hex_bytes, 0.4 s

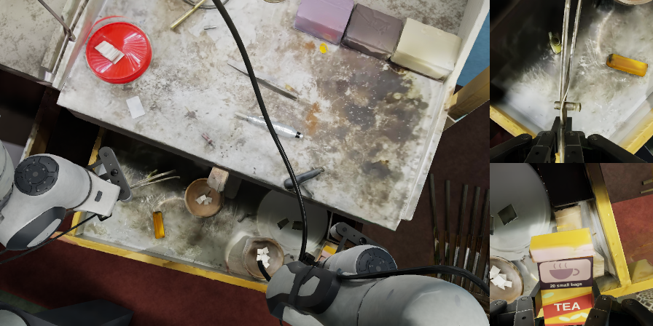R 177 1079 -19, -7 100 -6, 85 3 -53, 54. L -331 1077 166, 3 100 4, 45 2 -89, 8. Camera 968, 0 97 23, 100 0 0

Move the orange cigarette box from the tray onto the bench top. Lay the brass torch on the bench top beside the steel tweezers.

7F97F380D80080080061F7FF7F980F8057F4800FFF
